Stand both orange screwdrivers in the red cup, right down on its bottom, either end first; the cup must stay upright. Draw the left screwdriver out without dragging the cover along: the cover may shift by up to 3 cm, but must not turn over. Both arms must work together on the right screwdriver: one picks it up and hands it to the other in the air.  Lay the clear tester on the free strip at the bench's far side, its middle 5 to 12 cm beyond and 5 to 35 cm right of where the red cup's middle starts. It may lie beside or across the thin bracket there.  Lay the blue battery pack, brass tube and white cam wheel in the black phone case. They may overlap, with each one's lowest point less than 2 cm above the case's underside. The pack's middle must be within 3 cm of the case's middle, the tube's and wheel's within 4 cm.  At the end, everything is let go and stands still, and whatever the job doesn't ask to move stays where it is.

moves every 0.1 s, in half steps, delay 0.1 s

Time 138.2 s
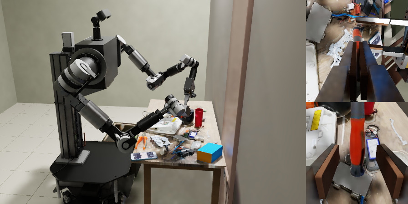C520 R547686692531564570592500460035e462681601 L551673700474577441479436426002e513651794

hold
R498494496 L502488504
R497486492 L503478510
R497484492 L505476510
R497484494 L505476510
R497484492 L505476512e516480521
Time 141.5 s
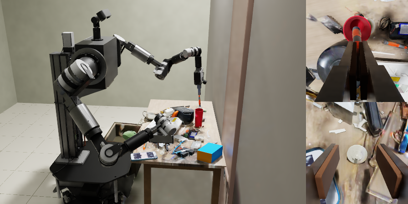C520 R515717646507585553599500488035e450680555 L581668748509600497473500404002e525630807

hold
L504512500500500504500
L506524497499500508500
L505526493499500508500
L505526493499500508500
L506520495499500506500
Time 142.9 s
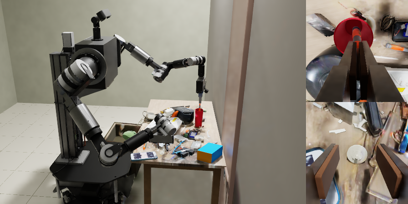C520 R515717646507585553599500488035e450680555 L582684747502600496473497404002e523635804

L500524500
L500526500
L500528500
L500528500
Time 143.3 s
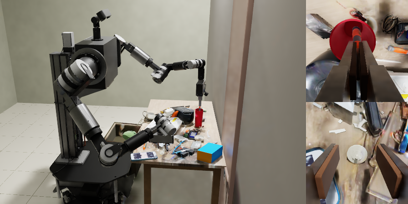C520 R515717646507585553599500488035e450680555 L582688746502600496473497404002e522637804

L500528500
L500528500
L498528500
L498528500
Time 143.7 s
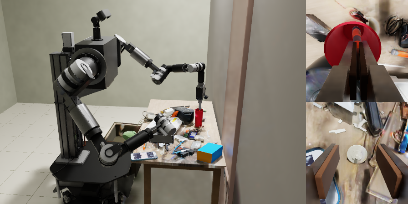C520 R515717646507585553599500488035e450680555 L583695746502600496473497404002e521640804

L500528500
L500528500
L500522500
L500518500
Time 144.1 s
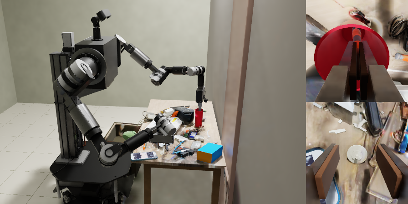C520 R515717646507585553599500488035e450680555 L583700746502600496473497404002e520642804

L500516500
L500508500500500500507
L500502500500500500507
L500500500500500500505
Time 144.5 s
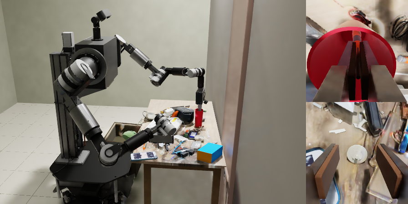C520 R515717646507585553599500488035e450680555 L583703746502600496473497404005e519643804

hold
hold
hold
L500488500
L500476500
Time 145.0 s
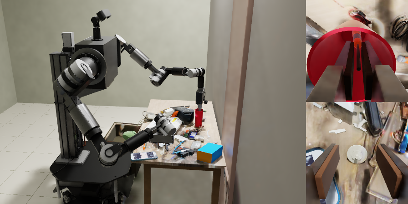C520 R515717646507585553599500488035e450680555 L583702746502600496473497404006e519643804

L500472498
L500472498
L502472500
L502472500
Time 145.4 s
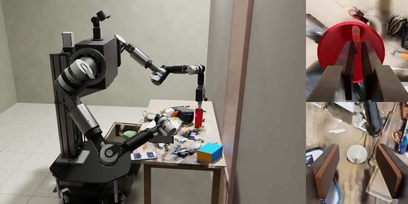C520 R515717646507585553599500488035e450680555 L582698746501600496473497404006e520641804

L500472500
L500470500
L502470500
L502472500
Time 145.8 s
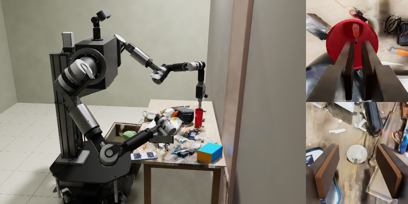C520 R515717646507585553599500488035e450680555 L582691746501600496473497404006e521638804

L500478500
L500476498500500500510
L500472498500500500510
L502472500
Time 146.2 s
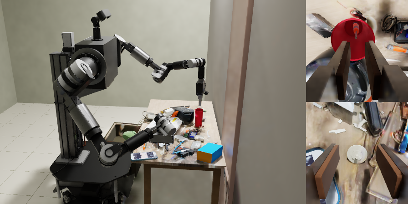C520 R515717646507585553599500488035e450680555 L582686746501600496473497404015e522635803

L502472500
L500470500
L500472500
L500478498
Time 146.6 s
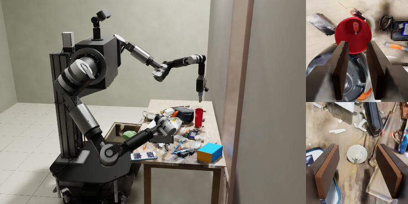C520 R515717646507585553599500488035e450680555 L582680747501600496473497404016e523633803

L500476498e501496488
L502472500e501494488
L502472498
L500472500
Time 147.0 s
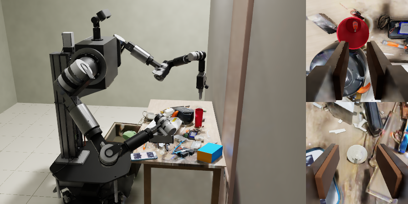C520 R515717646507585553599500488035e450680555 L583674746501600496473497404016e524631802

L500484500
hold
hold
hold
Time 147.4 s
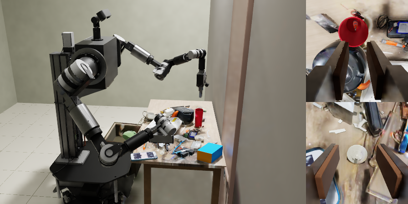C520 R515717646507585553599500488035e450680555 L583671746502600496473497404016e524630801

L498502498e500502498
L491510495502496500500e498508496
L483520492504490502500e493516493
L475530488504488502500e489526491
L466538485506486501500e485536489
L458544482508482501500e481540486
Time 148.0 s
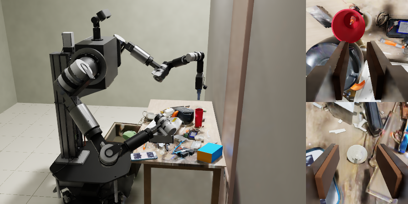C520 R515717646507585553599500488035e450680555 L578676744501600499481500402016e523634800

L449548477506478499500e476546484
L443552476506476499500e472552485
L435554472508476499500e468554479
L429554469508474499500e464556478
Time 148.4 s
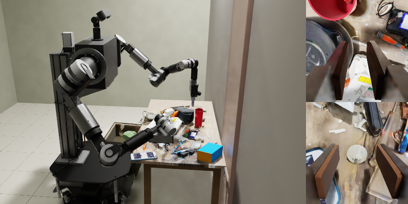C520 R515717646507585553599500488035e450680555 L569685740501600504496504400016e518642797

L422554468506470499500e460558478
L416552466504468498500e456560478
L414548466502468496500e452562479
L410542467502468496500e447560477
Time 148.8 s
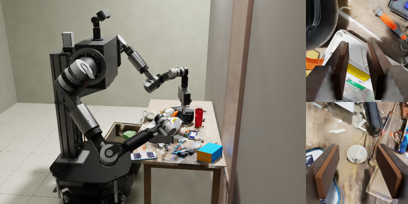C520 R515717646507585553599500488035e450680555 L550697733501600509523509403016e509656791

L408538465500466496500e445556475
L408534465498466496500e443552477
L408528467498466496500e441550478
L408520469496466498500e441546478
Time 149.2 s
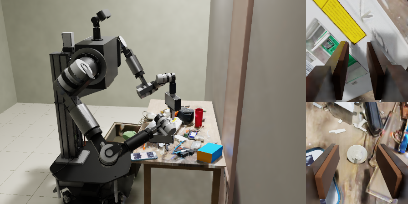C520 R515717646507585553599500488035e450680555 L531705726502600509548507413016e497668786

L411516471494466499500e442542480
L417512474494466499500e444538479
L423506476494468499500e446532481
L428502479494470501500e448528481
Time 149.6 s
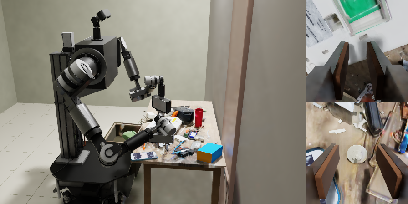C520 R515717646507585553599500488035e450680555 L513708720502600506570503428016e485676782

L434500482494472501500e452524485
L444500483494476501500e459520488
L454498486494480501500e465516489
L463498490496484500500e471512491
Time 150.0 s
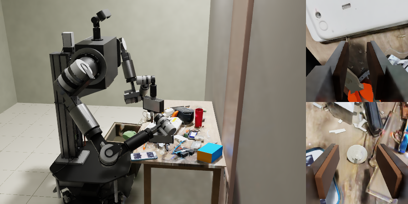C520 R515717646507585553599500488035e450680555 L501708717501600502582501442016e476681779

L473498493498488502500e479508492
L486498497498492502500e487504495
L494500499e494502501
hold
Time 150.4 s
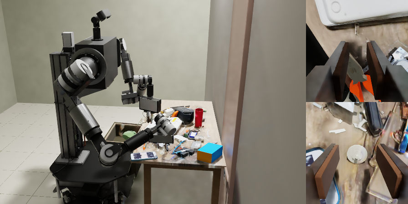C520 R515717646507585553599500488035e450680554 L495707715500600500587500451016e472683777

hold
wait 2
R500514504e502498498
R501542512e501496492
R501548510e501496490
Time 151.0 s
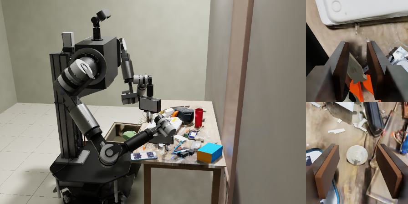C520 R515718647507584553599500487035e450680554 L495707715500600500587500451016e471683777

R498524502e501496494
R500504500
hold
hold
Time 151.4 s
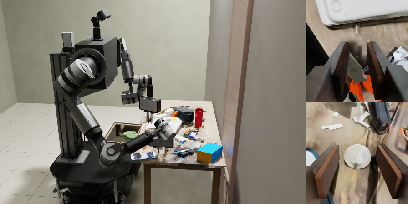C520 R515724648507585553599500488035e450680553 L495707715500600500587500451016e471683777

hold
R500504502
R500506504
R498506504
R498508504
R500504502500500500495
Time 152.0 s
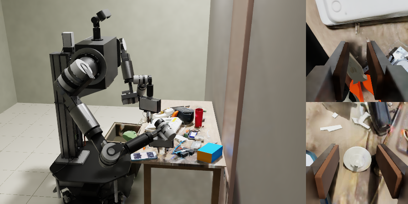C520 R515725649507585553599500487035e450680553 L495707715500600500587500451016e471683777

R500500500500500500495
R500500500500500500492
R500500500500500500492
R500500500500500500492
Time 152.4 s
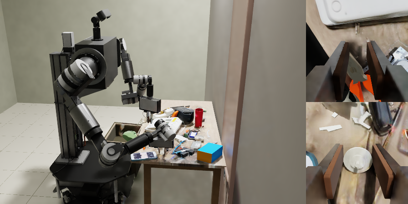C520 R515725649507585553599500487026e450680554 L495707715500600500587500451016e471683777

R500500500500500500492
R500500500500500500495
R500500500500500500495
R500488500500500500506
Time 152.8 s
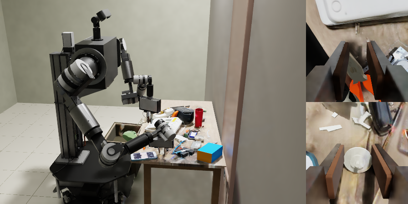C520 R515725649507585553599500487025e450680554 L495707715500600500587500451016e471683777

R500476500
R502472500
R502478500
R500478500
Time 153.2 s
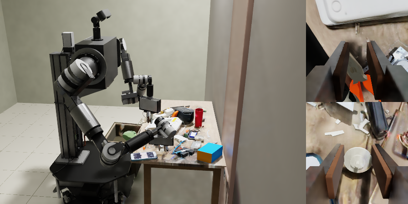C520 R515722649507585553599500488025e451679553 L495707715500600500587500451016e471683777

R500474500
R502472500
R502478500
R500490500
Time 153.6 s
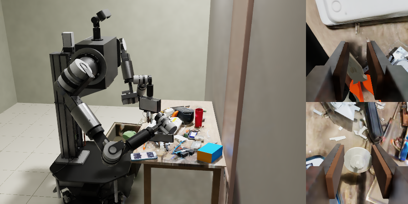C520 R515716649507585553599500488025e453678553 L495707715500600500587500451016e471683777

hold
hold
hold
R513498507500504500500e509500509
R551498525502510500500e525500532
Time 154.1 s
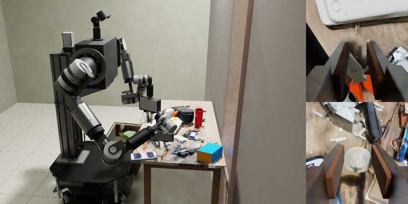C520 R515715649507585553599500487025e454678554 L495707715500600500587500451016e471683777

R594496553504518498500e547498564
R624492576504528498500e561494592
R638490595506532499500e572486613
R638490613506530499500e573476631
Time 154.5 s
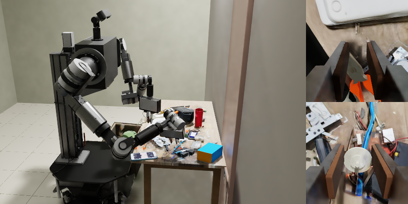C520 R533715659515584553596499473025e462677565 L495707715500600500587500451016e471683777

R625490622502530500500e569466644
R601492627500528502500e558458643
R577496629498522502500e548450642
R550498616496516502500e532450623
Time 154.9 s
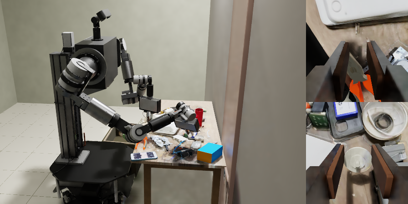C520 R563714687528583549586501449025e477669598 L495707715500600500587500451016e471683777

R528500602496512502500e521454608
R512500577496508502500e510464581
R505500546e505478548
R502500518e502490518
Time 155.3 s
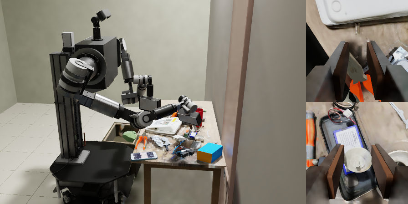C520 R569714704531585544582500442025e481661618 L495707715500600500587500451016e471683777

hold
hold
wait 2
R500512500
R500524500
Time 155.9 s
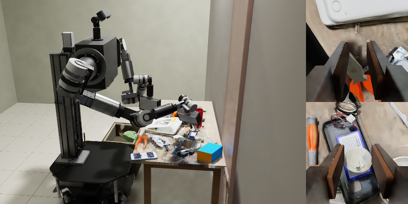C520 R569715706531585544581500442025e482660620 L495707715500600500587500451016e471683777

R498528500
R498516500
R498514500
R500520500
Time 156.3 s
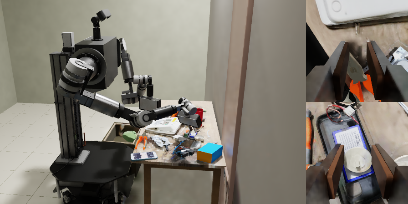C520 R569719706531585544581500442025e481661620 L495707715500600500587500451016e471683777

R498514500
R498508502
R500508502
R500506500500500500515
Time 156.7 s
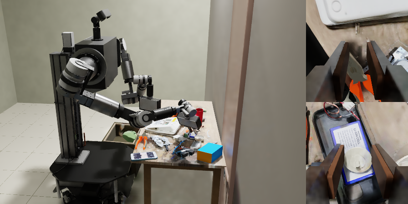C520 R569721706531585544581500442025e480661621 L495707715500600500587500451016e471683777

R500502500500500500515
R498500500500500500506
hold
hold
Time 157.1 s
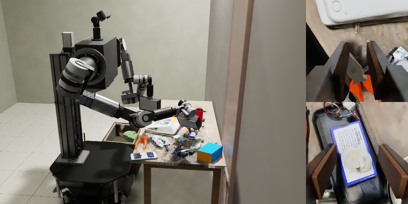C520 R569722707531584544582500442039e480661621 L495707715500600500587500451016e471683777

hold
R500490500
R500478500
R502472500
R502482500
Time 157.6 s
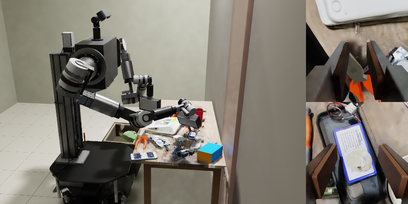C520 R569719706531585544582500442039e481661620 L495707715500600500587500451016e471683777

R502482500
R500476500
R500472500
R502482500
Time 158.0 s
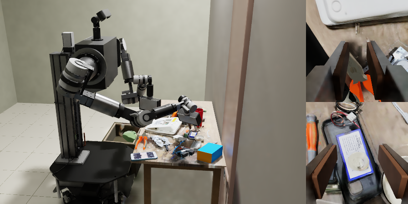C520 R569715706531585544582500442039e481660620 L495707715500600500587500451016e471683777

R502496500
hold
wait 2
R499498494e500502496
R498492480502502502500e498510480
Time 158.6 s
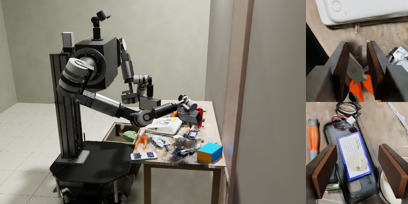C520 R569713706531585544582500442039e482660620 L495707715500600500587500451016e471683777

R494486458504502502500e494522460
R488480439506502501500e488532443
R480476418506504503500e481538428
R472474402506504503500e476542416
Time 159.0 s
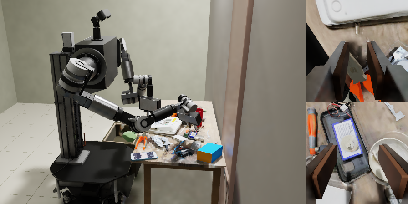C520 R566709696530584546581503441039e480665609 L495707715500600500587500451016e471683777

R463474391e467544407
R452474384e460542403
R440476379e452540398
R432480382498500496500e446534401
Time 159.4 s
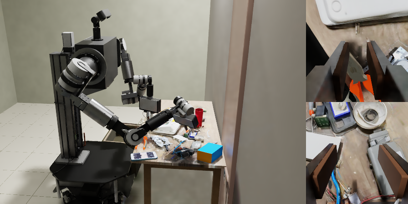C520 R557703672530583548580506440039e473673590 L495707715500600500587500451016e471683777

R431484392496500496500e447528411
R430486402494498499500e450520423
R438490422492498499500e457514436
R452494442494498497500e467508451
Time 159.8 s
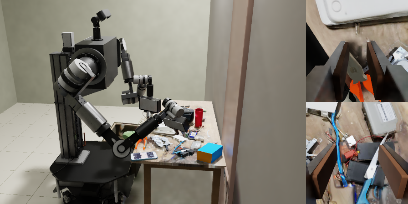C520 R542699651531584545581502441039e463679573 L495707715500600500587500451016e471683777

R471496467e479506470
R489500487e493502491
hold
hold
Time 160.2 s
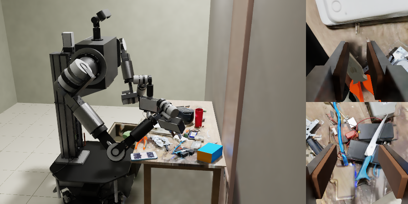C520 R536699645531584544581500442039e458680567 L495707715500600500587500451016e471683777

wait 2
L502522498e503504514
L501572494e510510541
L498608496e514514561
L497592506e511510551
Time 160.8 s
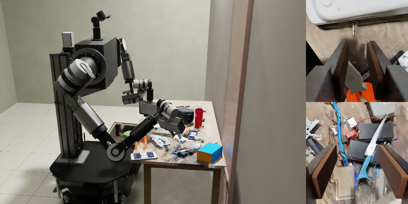C520 R536699645531584544581500442039e458680567 L495718713500600499587500451016e473684782

L499538508e504504524
L500506504
hold
hold
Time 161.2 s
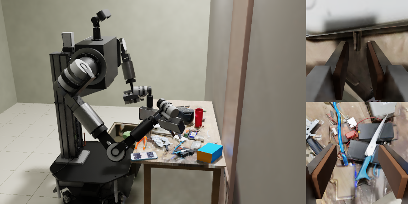C520 R536699645531584544581500442039e458680567 L495726714500600500587500451016e473685788

hold
L500504500
L500508500
L500508500e462514486
L498508500e454516482
L494506499500500500495
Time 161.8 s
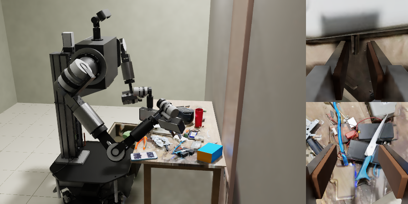C520 R536699645531584544581500442039e458680567 L495727714500600500587500451016e470686787

L498502500500500500495
L500500500500500500494
L500500500500500500495
L500500500500500500495
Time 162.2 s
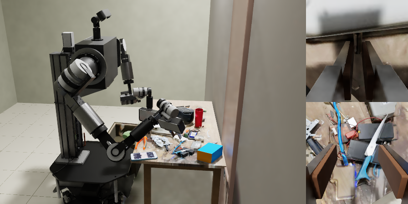C520 R536699645531584544581500442039e458680567 L495727714500600500587500451007e468687786

L500500500500500500495
L500500500500502500495
L500500500500502500495
L500500500500500500495
